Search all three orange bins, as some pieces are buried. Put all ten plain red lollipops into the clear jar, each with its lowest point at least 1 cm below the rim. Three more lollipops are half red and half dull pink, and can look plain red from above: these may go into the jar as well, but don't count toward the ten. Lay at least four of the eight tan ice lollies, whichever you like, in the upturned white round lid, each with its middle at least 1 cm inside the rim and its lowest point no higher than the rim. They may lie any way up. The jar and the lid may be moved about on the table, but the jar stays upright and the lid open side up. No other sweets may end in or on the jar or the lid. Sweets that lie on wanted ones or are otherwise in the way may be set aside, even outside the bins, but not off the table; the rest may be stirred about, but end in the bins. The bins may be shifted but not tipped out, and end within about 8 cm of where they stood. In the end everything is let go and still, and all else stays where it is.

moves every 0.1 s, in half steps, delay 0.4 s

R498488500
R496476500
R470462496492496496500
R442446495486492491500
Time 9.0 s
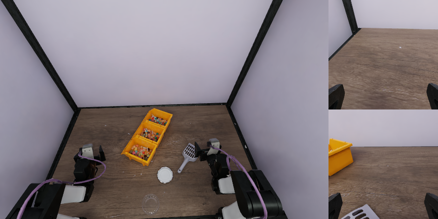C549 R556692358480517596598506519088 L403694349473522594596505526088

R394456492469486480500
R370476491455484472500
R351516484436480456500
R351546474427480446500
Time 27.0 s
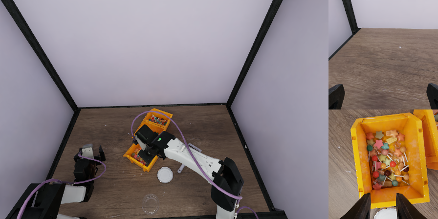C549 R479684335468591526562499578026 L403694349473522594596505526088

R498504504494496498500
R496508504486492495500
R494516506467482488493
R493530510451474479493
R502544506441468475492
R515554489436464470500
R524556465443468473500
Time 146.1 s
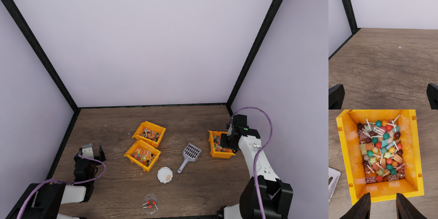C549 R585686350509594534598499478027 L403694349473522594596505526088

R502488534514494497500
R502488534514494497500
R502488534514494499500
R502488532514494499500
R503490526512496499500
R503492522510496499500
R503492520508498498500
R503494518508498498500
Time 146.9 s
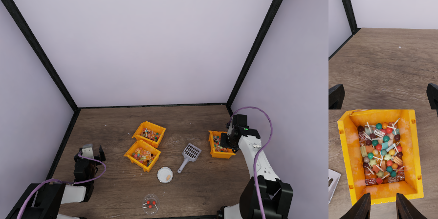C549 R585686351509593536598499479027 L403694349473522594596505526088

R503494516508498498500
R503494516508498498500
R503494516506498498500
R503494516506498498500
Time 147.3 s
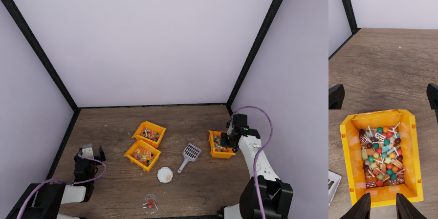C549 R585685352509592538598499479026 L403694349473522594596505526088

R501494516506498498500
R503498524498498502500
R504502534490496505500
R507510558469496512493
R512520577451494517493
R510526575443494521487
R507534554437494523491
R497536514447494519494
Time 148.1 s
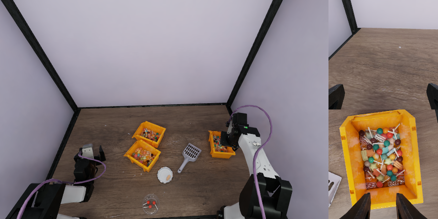C549 R586685356508594534598499480024 L403694349473522594596505526088

R492534492457496516500
R488548471471496510500
R489556475482498507500
R493574490492498504500
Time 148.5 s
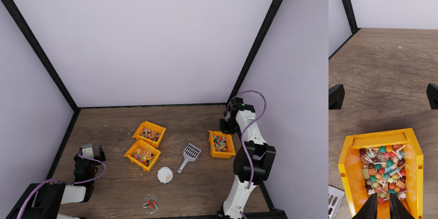C549 R589689372500599511598503481012 L403694349473522594596505526088

R492590498496498504500
R493586510
R495578518506498500500
R495562522508498500500
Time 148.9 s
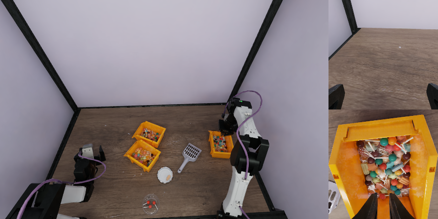C549 R587696367496600498598504481012 L403694349473522594596505526088

R495552522506498500500
R495536518
R495528514
R496526508
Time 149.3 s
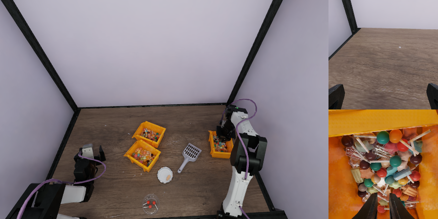C549 R587707366495600496598504481012 L403694349473522594596505526088

R494524504
R494524502
R492524502
R494524500
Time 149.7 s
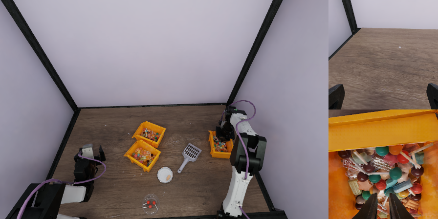C549 R588709368496600500598504481012 L403694349473522594596505526088

R492524500
R494524500
R492524500
R494522500
R492522500
R494522500
R492522500
R494522500
R492522500
R494522500
R492522500
R494522500
R492522500
R492522500
R492522502
R494522500
R494524500
R494522500
R492524500496496504500
R490524497494492504500
R490524497494492504500
R490524497494492504500
R492522498494494504500
R492520498494496504500
R492520498494496504500
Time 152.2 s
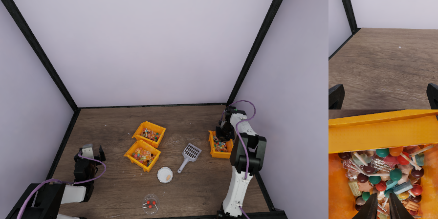C549 R587709368496600500598504482012 L403694349473522594596505526088

R490518497496496504500
R492518500496496504500
R492518500496498504500
R492518498496498504500
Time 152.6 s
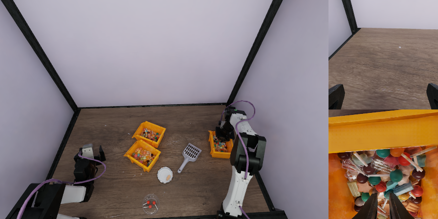C549 R587710368495600499599504484012 L403694349473522594596505526088

R490516497496498502500
R490518497496498502500
R492518498496498502500
R492518498496498502500
R492518498496498502500
R492518498496498502500
R492518498496498502500
R492518498
R494516498
R494516500
R496510500
R496506502
R498504502
R498502502
R498504502
R498504502
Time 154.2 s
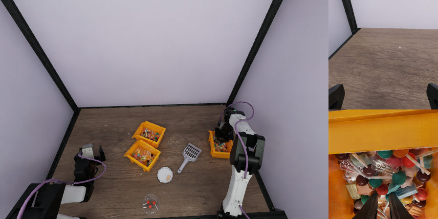C549 R587712368495600497599504484012 L403694349473522594596505526088

R498510502
R498516502
R498522502
R498524502
R498522502
R498520504
R498518502
R498518502
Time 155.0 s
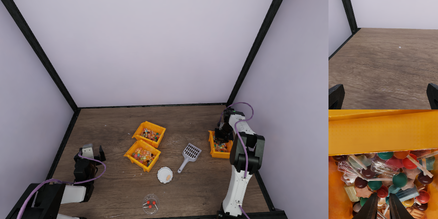C549 R587714367495600497599504484012 L403694349473522594596505526088

R498516502
R500514502
R500514502
R500514502
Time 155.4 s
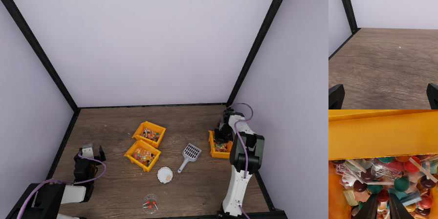C549 R587714368495600498599505484012 L403694349473522594596505526088

R500514502
R498514502
R500514502498498500526
R498514502498498500526
R500510500498498500518
R508512498
R508512498
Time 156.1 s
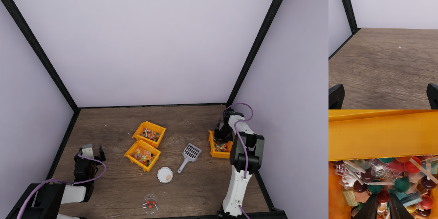C549 R586715368494600498599505484020 L403694349473522594596505526088

R508512498
R506518496494500500500
R506524494492500500500
R506524494494500500500
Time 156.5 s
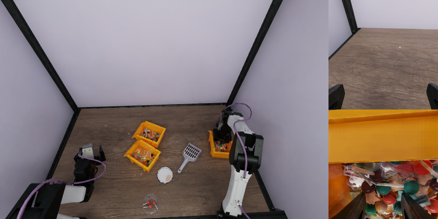C549 R585715368493600498599506485037 L403694349473522594596505526088

R506524494494500500500
R506524494494500500500
R506522494494500500500
R506522494494500500500
R506522494494500500500
R506524494494500500500
R506524494494502500500
R506524494494502500495
R506522494494502500495
R506522494494502500494
R504522494494502500494
R504522494494502502494
R502522494494502502494
R500522496494502504494
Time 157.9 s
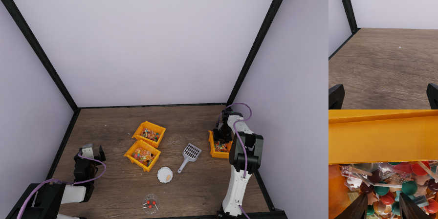C549 R585715368495600498599505486032 L403694349473522594596505526088

R500522496494500504494
R498522496494500504494
R496522496494500506494
R496522496494500506494
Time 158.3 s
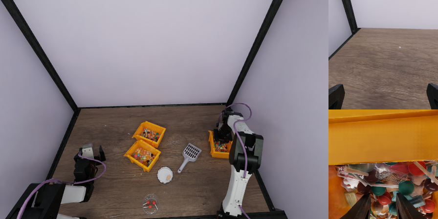C549 R586715368496600497599503485024 L403694349473522594596505526088

R496520496494500506494
R496520496494500504494
R498518496494502504495
R498518494494500502495
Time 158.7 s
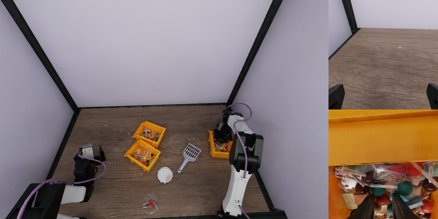C549 R586715368496600497599503485017 L403694349473522594596505526088

R500520494494500502495
R500518494494500502495
R500518494494502502507
R498518494494502502500
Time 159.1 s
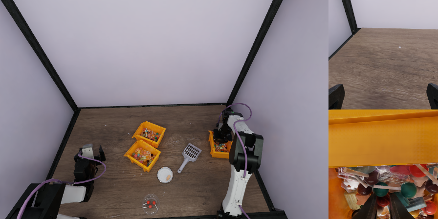C549 R586715368495600497599505485012 L403694349473522594596505526088

R498518494494502502500
R498518494494500504500
R500518494494502504500
R500518494494502502500
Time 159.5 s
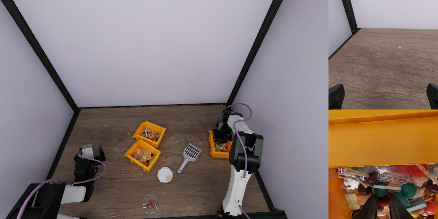C549 R586715368495600497599505485012 L403694349473522594596505526088

R500518494
R500518494494500502500
R500510496
R500502498498500502500
R500480498
R500460500
R502426500500500502500
R504396502
R504366500
R506354494504502500500
R505364486
R505384478
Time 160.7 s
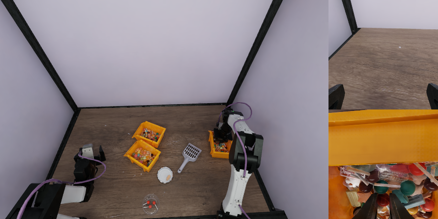C549 R586713369495600497599505486012 L403694349473522594596505526088

R492414464498498502500
R480440455498494502500
R448458431498480502500
R419456415504470500500
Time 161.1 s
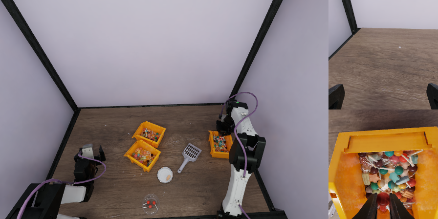C549 R586696372496600501599504486012 L403694349473522594596505526088

R385446404512454501500
R369442407520446499500
R365450408522438501500
R369460407520436501500
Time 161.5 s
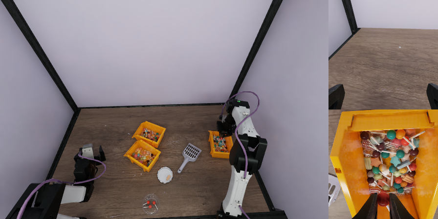C549 R582695362494599491599505491012 L403694349473522594596505526088

R371470405518430503500
R371474403516426503500
R369474403516420503500
R369474401516418505500
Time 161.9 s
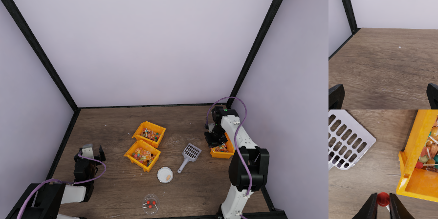C549 R560691345496600494597505522012 L403694349473522594596505526088

R371476399516416505500
R373476397514414505500
R375478399514416505500
R375480401514416505500
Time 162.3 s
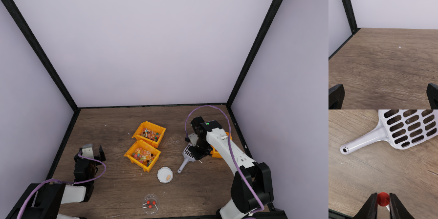C549 R539691328497600496580505560012 L403694349473522594596505526088

R383484405512432503500
R389486410512446503500
R390490420510470503500
R388490432510488505500
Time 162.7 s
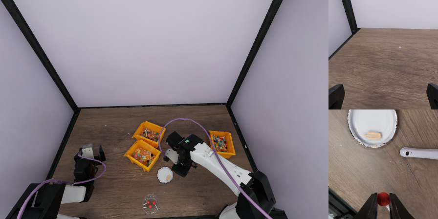C549 R517690311496600497543504590012 L403694349473522594596505526088

R391486442510502509500
R399484448510510509500
R420480464508514508500
R437478477508516508500
